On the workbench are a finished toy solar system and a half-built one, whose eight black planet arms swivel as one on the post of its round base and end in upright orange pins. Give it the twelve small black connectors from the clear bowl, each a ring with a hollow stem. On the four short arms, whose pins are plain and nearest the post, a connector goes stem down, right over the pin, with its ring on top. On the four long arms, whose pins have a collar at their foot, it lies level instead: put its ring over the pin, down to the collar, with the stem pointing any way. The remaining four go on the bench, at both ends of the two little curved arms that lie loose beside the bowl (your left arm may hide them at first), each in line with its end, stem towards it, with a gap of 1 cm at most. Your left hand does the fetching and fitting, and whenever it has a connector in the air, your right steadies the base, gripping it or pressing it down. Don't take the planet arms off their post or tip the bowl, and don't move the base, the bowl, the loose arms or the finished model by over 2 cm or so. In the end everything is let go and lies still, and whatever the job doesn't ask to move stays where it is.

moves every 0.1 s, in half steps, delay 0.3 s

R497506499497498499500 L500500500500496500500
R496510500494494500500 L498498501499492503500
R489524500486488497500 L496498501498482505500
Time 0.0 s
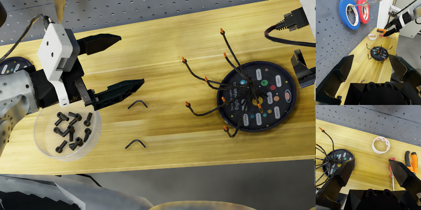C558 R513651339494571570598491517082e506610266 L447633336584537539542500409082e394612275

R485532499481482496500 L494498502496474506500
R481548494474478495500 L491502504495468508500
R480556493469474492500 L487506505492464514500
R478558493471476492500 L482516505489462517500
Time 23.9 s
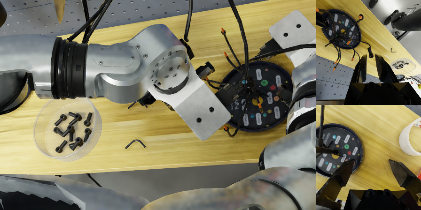C558 R504673338484587546590493544082e501606282 L461653326492599513418501443019e424590313

R502506493 L498492501
R502506493 L500482500
R502506493 L501472502
R502506493 L494470502497490497500
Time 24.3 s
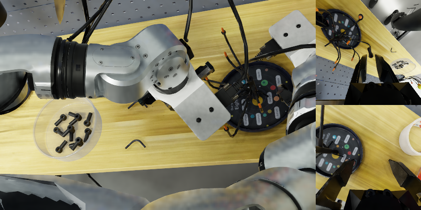C558 R504673338484587546590493544082e501606282 L460653325492599513417501444019e424590313

R501506491 L487472501493484494500
R501506491 L478482498488472490500
R502506493 L473488497484466487500
R502506493 L469496497484462485500
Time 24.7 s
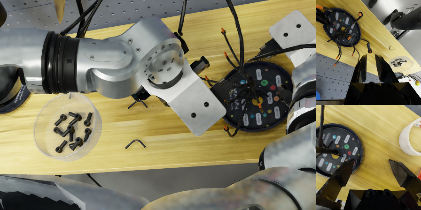C558 R504673338484587546590493544082e501606282 L458649326492599512420500440019e421588314

R502506493 L470498499485460482500
R502506493 L470498499487458482500
R502506493 L468498501487458482500
R502506493 L471498502488458481500
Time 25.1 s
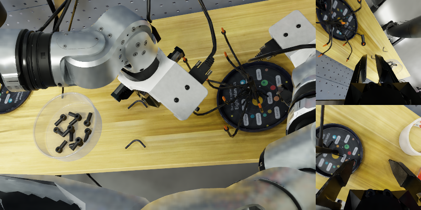C558 R504673338484587546590493544082e501606282 L452648326497600502435499424019e414589313

R502506493 L469500503490456480500
R501506491 L469500503493456481500
R502506493 L469500503495458481500
R502506493 L468500506495456481500
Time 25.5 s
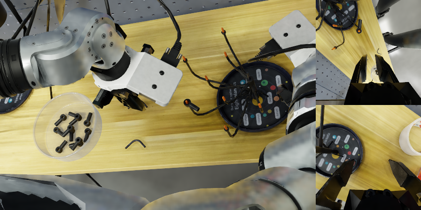C558 R504673338484587546590493544082e501606282 L445649326505600495454498411019e406591311

R503506490 L466500506497456480500
R502506493 L465502509497456482500
R502506493 L467502508500456483500
R502506493 L466504511501454485500
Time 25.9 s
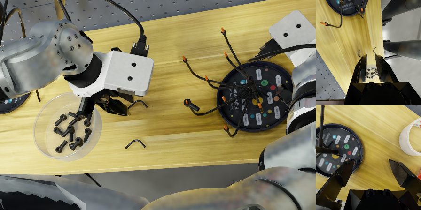C558 R504673338484587546590493544082e501606282 L437651326517598494483497401019e396593306

R501506491 L463504510501454485500
R502506493 L462506512503454486500
R502506493 L461506510503454486500
R501506491 L462506512504454488500
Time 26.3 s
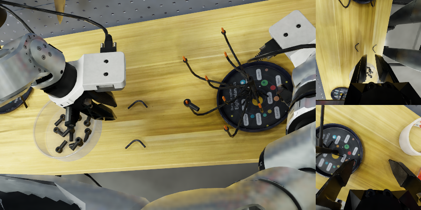C558 R504673338484587546590493544082e501606282 L431653327525597498507496400019e390595300

R502506493 L457508512505454490500
R502506493 L456510514503452492500
R502506493 L452512514503452492500
R502506493 L454512513504454494500
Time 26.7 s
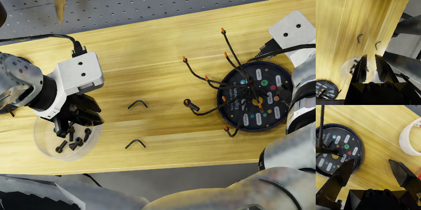C558 R504673338484587546590493544082e501606282 L424656327531595507534496406019e386597293

R502506493 L460512509502460495500
R502506493 L471506509502468495500
R501506491 L475508507503474497500
R501506491 L480508503502480499500
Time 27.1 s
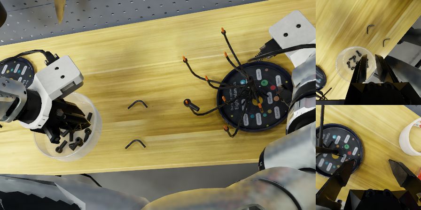C558 R504673338484587546590493544082e501606282 L415660329530594518560495420019e383600286

R502506493 L482508503502484499500
R502506493 L485508501502486499500
R503506490 L487512499503488501500
R502506493 L491512499503490503500
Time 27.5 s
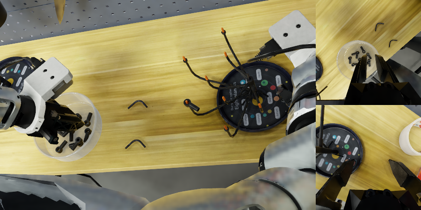C558 R504673338484587546590493544082e501606282 L411661330528593523570496429019e384602284

R502506493 L494510500503492503500
R503506492 L494506500
R502506493 L493504498
R501506491 L495502498
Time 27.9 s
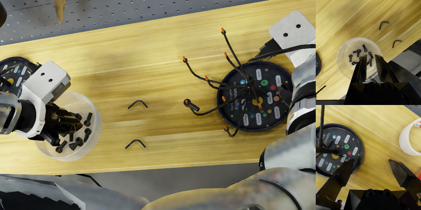C558 R504673338484587546590493544082e501606282 L410663330526593526575498434019e384603282

R503506490 L497500497
R502506493 L497500497
R502506493 L497500497
R503506492
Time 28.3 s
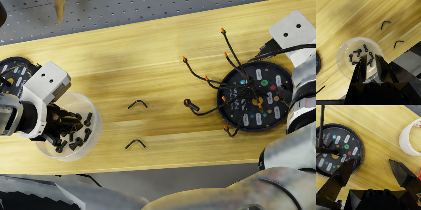C558 R504673338484587546590493544082e501606282 L410664330525593527575498434019e384603282

R502506493
R501506491
R503506490
R502506493
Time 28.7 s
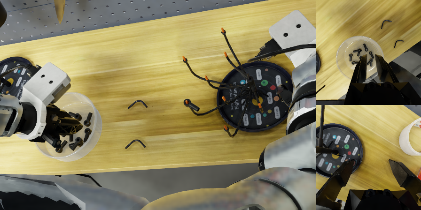C558 R504673338484587546590493544082e501606282 L409664330525593527575498434019e384603282

R502506493
R503506492
R502506493
R502506493
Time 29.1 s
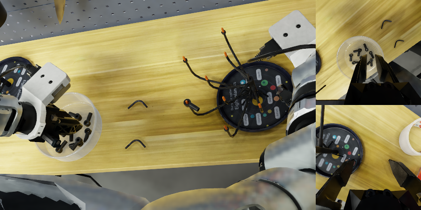C558 R504673338484587546590493544082e501606282 L409664330525593527575499434019e384603282

R503506492 L502506499500502500495
R502506493 L502512499500502500495
R501506491 L503526497
R501506491 L506538498500504500500
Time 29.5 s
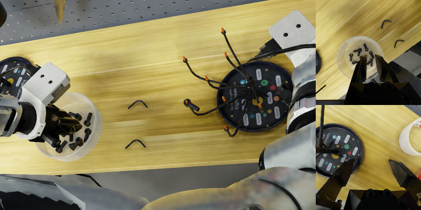C558 R504673338484587546590493544082e501606282 L409664330525593527575499434016e384604282

R502506493 L504536499
R502506493 L499530498
R503506492 L501516497
R502506493 L502508499
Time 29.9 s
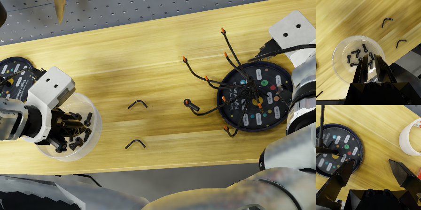C558 R504673338484587546590493544082e501606282 L410669330526593527575499434014e386605282

R501506491 L504504499
R502506493 L504504499
R502506493 L503508497
R503506490 L501510497
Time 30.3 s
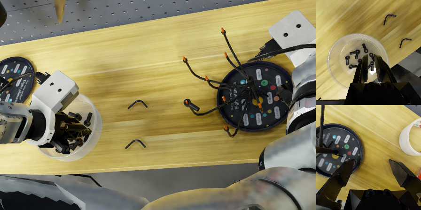C558 R504673338484587546590493544082e501606282 L410670330526593527575499433014e387605282

R502506493 L502512499
R502506493 L502514499
R503506492 L502512499
R502506493 L501510497
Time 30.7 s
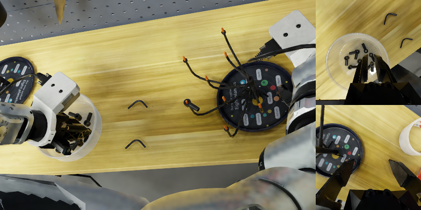C558 R504673338484587546590493544082e501606282 L410671330526593527574499433014e387606282

R503506492 L501506497
R503506490 L504504499
R501506491
R502506493
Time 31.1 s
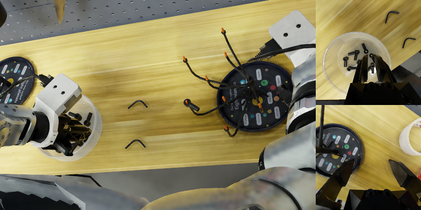C558 R504673338484587546590493544082e501606282 L410673330526593527574499433014e388606282

R502506493 L501502497498500501492
R502506493 L501502497498500501492
R502506493 L499500498
R501506491
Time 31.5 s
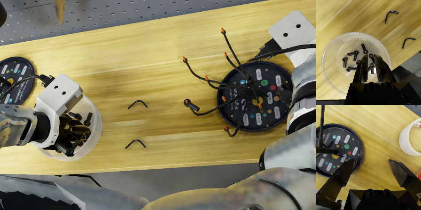C558 R504673338484587546590493544082e501606282 L410673330526593527574499433010e388606283

R503506492
R502506493 L500496500500500500504
R503506490 L500494500
R501506491 L500478500
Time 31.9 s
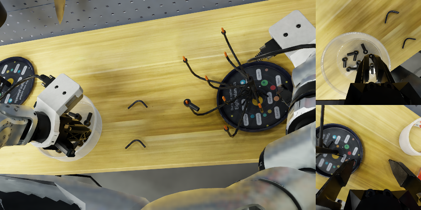C558 R504673338484587546590493544082e501606282 L410673330526593527574499433010e388606283

R502506493 L498466501
R502506493 L501454502
R502506493 L501450504
R502506493 L501458502
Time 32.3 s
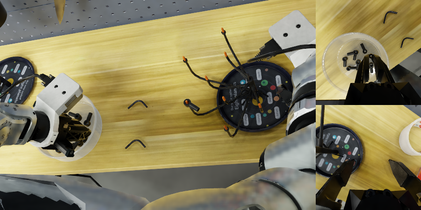C558 R504673338484587546590493544082e501606282 L410670329525593526574499432010e387605282

R502506493 L501468502
R501506491 L501482502
R503506492 L499490503
R502506493 L499496503
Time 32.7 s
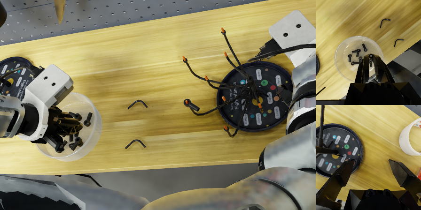C558 R504673338484587546590493544082e501606282 L410664329526593526574499432010e384603282

R501506491 L497496503
R501506491 L497496503
R502506493 L499496503
R502506493
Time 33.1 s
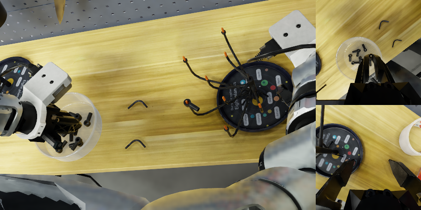C558 R504673338484587546590493544082e501606282 L410663329526593526574499433010e384603282

R503506490
R503506492
R502506493
R502506493 L510496503504502499500
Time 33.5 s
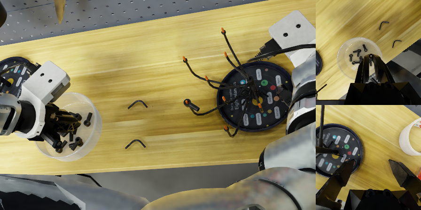C558 R504673338484587546590493544082e501606282 L410662330526593527574499433010e384603282

R503506490 L519490506507502495500
R503506490 L544478513513506489500
R502506493 L565468518518508485500
R502506493 L555472515515506488500
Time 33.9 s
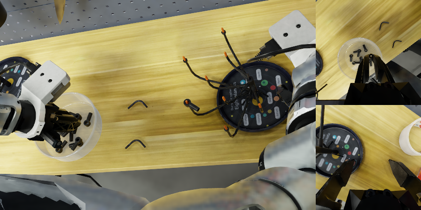C558 R504673338484587546590493544082e501606282 L410662330526593527574499433010e384603282

R503506492 L558470518513506489500
R503506490 L565470520513508489500
R501506491 L579464521514510486500
R502506493 L554478512509506490500
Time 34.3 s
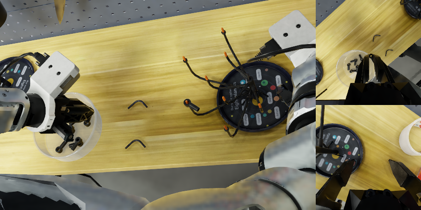C558 R504673338484587546590493544082e501606282 L420657333534588535571500430010e386605282

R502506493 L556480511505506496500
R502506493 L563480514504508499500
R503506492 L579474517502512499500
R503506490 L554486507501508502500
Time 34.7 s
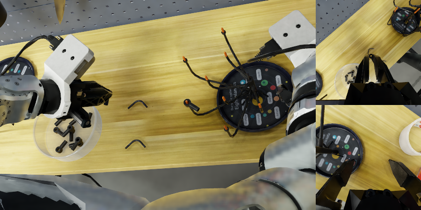C558 R504673338484587546590493544082e501606282 L430652336540583539569501428009e390607285

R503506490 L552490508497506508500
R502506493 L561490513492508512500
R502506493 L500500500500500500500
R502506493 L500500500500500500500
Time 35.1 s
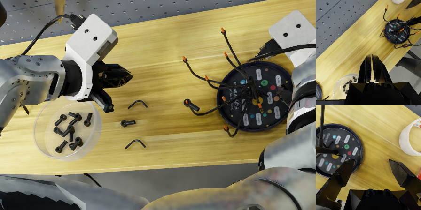C558 R504673338484587546590493544082e501606282 L441648339542582538565501424004e395608290

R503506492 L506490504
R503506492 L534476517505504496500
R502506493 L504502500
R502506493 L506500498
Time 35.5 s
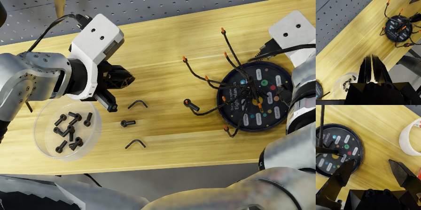C558 R504673338484587546590493544082e501606282 L445646341543582537565501424004e397608292

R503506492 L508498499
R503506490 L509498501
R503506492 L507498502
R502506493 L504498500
